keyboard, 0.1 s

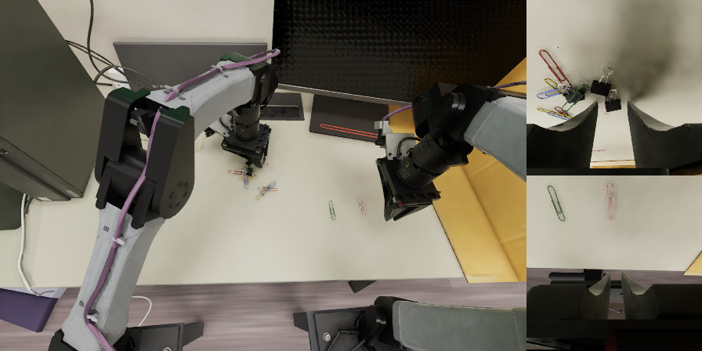R 281 447 169, 0 100 -2, 100 0 8, 15. L 16 528 347, 0 100 -2, 29 2 96, 38. Camera 544, 4 87 49, 100 -5 0

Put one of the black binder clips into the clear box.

L> x30
